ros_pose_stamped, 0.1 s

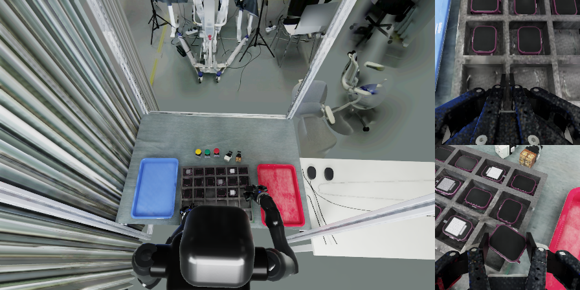R 381 -208 75, 57 31 -76, 47 -88 0, 54. L 277 125 41, 57 3 -82, 6 -100 0, 8. Camera 11 -18 1283, 48 1 -88, 4 -100 1
right_pose: {position: {x: 0.3812, y: -0.2081, z: 0.0750}, orientation: {x: -0.911, y: -0.230, z: -0.333, w: 0.085}}
right_gripper: {position: 0.0541}
left_pose: {position: {x: 0.2770, y: 0.1246, z: 0.0411}, orientation: {x: -0.953, y: -0.030, z: -0.302, w: 0.007}}
left_gripper: {position: 0.0075}

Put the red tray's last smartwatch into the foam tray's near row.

right_pose: {position: {x: 0.3691, y: -0.1844, z: 0.0635}, orientation: {x: -0.890, y: -0.298, z: -0.325, w: 0.111}}
right_gripper: {position: 0.0139}
left_pose: {position: {x: 0.2768, y: 0.1246, z: 0.0412}, orientation: {x: -0.953, y: -0.030, z: -0.301, w: 0.007}}
left_gripper: {position: 0.0000}
